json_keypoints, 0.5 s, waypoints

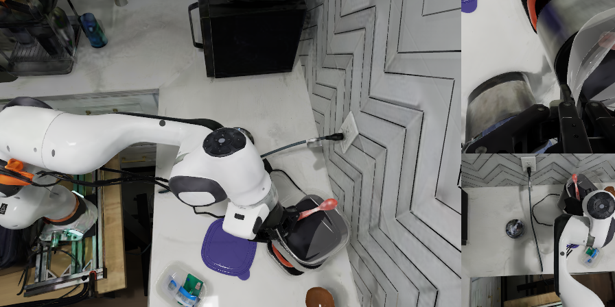R 666 -321 286, 31 -34 -89, 95 19 26, 6. Camera 528 -435 1006, 8 45 -89, 98 -21 -1
{"arm": {"points": [628.8, -279.8, 392.4, 653.1, -323.5, 282.5, 678.1, -318.5, 289.2]}}

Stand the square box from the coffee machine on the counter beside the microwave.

{"arm": {"points": [628.3, -265.2, 427.7, 657.9, -308.4, 319.3, 677.1, -304.4, 324.8]}}
